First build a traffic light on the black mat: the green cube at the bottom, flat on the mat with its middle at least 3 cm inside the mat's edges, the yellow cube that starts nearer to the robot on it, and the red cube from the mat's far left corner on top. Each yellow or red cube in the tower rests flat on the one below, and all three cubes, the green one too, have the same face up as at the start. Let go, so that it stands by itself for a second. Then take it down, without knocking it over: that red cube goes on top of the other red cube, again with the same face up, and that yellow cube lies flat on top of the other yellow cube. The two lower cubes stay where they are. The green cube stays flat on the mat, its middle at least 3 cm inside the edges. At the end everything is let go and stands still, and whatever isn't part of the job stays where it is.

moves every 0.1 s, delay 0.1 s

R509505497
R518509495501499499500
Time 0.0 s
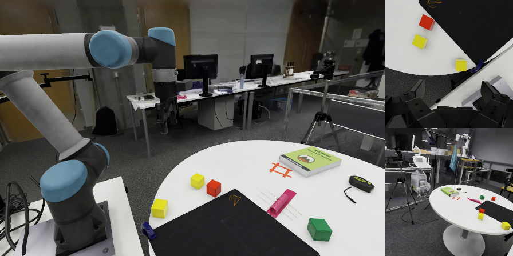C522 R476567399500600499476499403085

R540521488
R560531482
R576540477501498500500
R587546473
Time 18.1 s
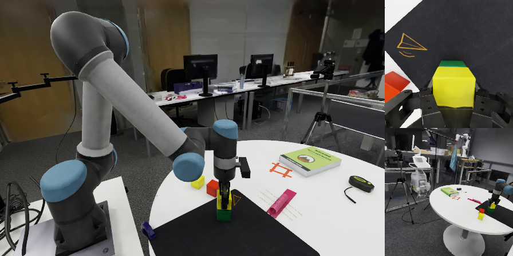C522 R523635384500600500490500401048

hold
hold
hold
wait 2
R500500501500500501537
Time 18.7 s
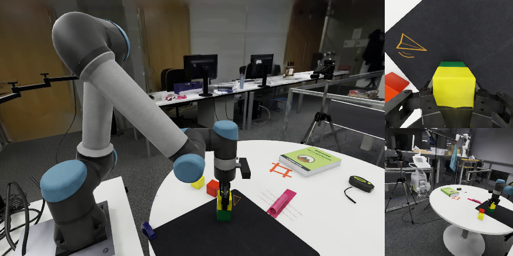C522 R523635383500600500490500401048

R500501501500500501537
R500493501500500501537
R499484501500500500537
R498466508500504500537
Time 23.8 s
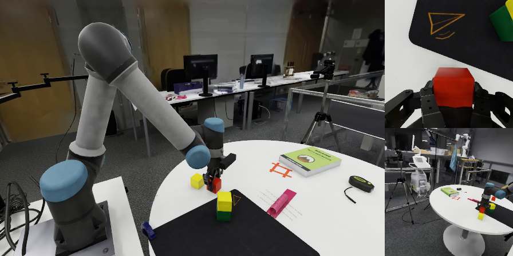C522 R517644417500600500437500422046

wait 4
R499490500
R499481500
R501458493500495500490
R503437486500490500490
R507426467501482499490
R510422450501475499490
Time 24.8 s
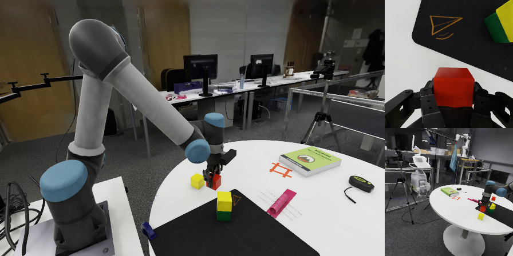C522 R517634415499600500441499419046

R514432432501469499490
R516443418500465499490
R516466419500465500490
R514485423500465500490
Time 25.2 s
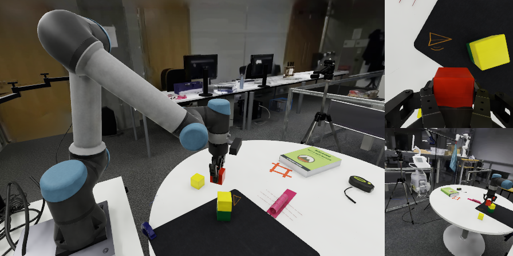C522 R520621401500600500460500408046

R511503442500471500490
R508515459500477499490
R504517475500485499490
R502516486500492499490
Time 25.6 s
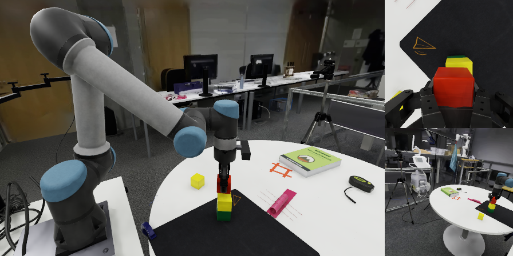C522 R523620386500600500485500401046

R501511493500496500490
R501507496
R500504498
R500502499
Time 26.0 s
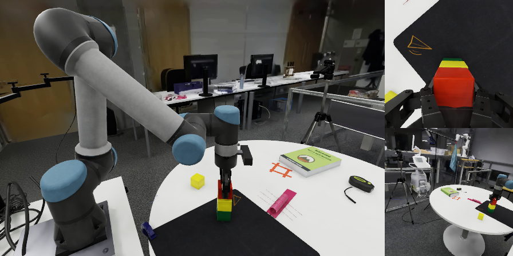C522 R523623384500600500490500400046

hold
hold
hold
R500501499500500500539
R500502499500500500539
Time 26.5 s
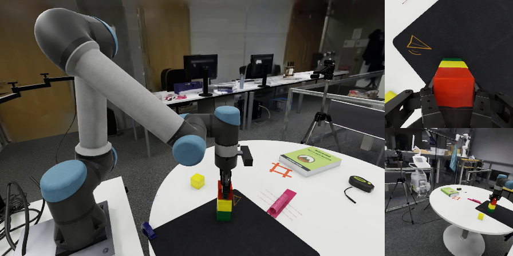C522 R523623383500600500490500400046

R500494499500500500539
R500486500500500500539
R500476500500500500538
R501469500500500500523
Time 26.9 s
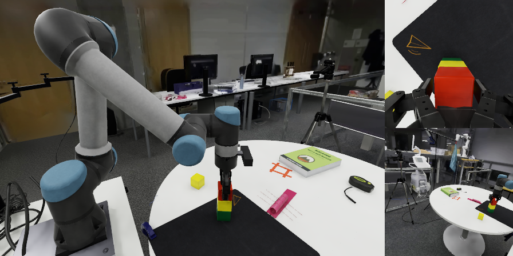C522 R523623383499600500490500400069

R501473500500500499508
R501479500
R501487500
R501492500
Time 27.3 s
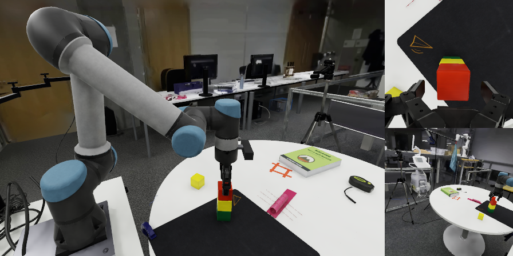C522 R523617383500600500490500400085

R501494501
R501495501
R501496501
R501498501
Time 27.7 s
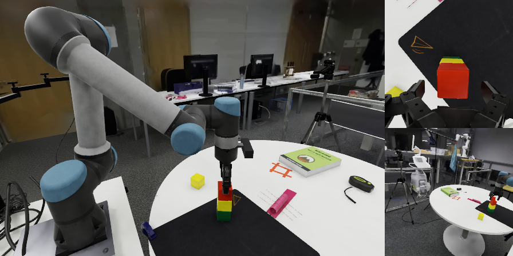C522 R523616383500600500490500400085

hold
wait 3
R499511500
R498521500500499501500
R498528500
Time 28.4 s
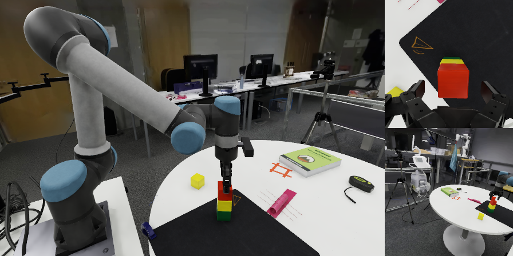C522 R524616383501600500490500400085

R498531500
R498527500
R498522500
R498514500500500500460
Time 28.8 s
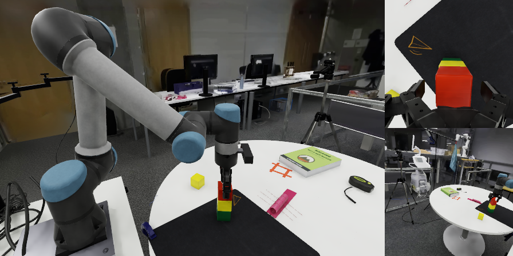C522 R524622383500600500491500400085

R498508500500500500460
R498505500500500500460
R498503499
R499493499500500501460
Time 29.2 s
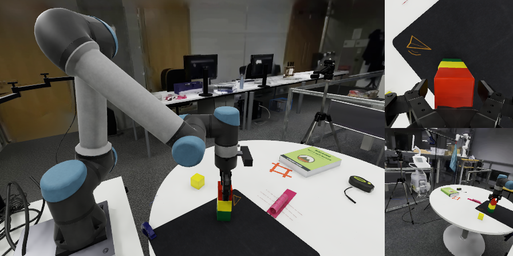C522 R523624383500600500491500400069

R499483499500500501460
R499483499500500501460
R499486499500500500460
R499491499500500500460
